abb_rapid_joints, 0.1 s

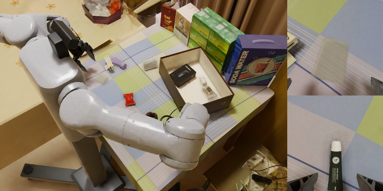R joints 20 -29 -62 -101 16 -4 44, 309 -284 73, -9 19 -98, 89 45 1, 39. L joints 160 -28 -127 -120 -22 18 -43, 230 298 94, 29 -45 -85, -84 -54 0, 83. Camera -116 -616 1174, 35 45 -82, 80 -60 0
T_ROB_R: MoveAbsJ [20.0,-29.4,-62.0,-101.3,16.2,-3.9,44.3], vmax, fine, tool0;
T_ROB_R: g_MoveTo 38.9;
T_ROB_L: MoveAbsJ [159.9,-28.1,-126.5,-119.6,-22.3,18.2,-43.5], vmax, fine, tool0;
T_ROB_L: g_MoveTo 82.6;

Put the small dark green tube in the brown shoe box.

T_ROB_R: MoveAbsJ [14.6,-32.4,-61.3,-98.8,16.7,-3.9,40.4], vmax, fine, tool0;
T_ROB_R: g_MoveTo 39.6;
